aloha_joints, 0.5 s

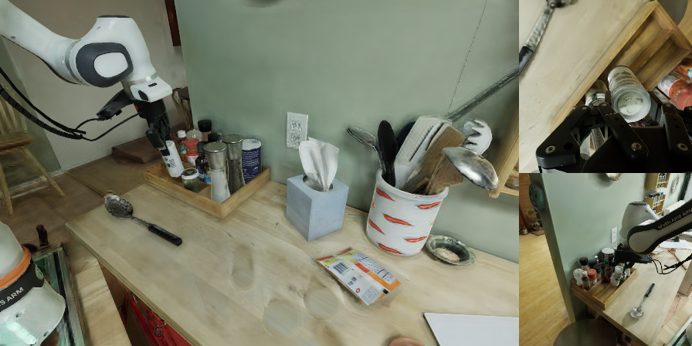R joints 3 -23 20 -152 11 142 50, 412 168 168, 16 6 -98, 58 80 14, 50. Camera 178 -556 478, 55 67 -50, 77 -64 -2
[0.054, -0.394, 0.347, -2.649, 0.190, 2.477, 0.869, 0.56]

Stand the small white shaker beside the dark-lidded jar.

[0.043, -0.385, 0.359, -2.649, 0.175, 2.491, 0.885, 0.12]
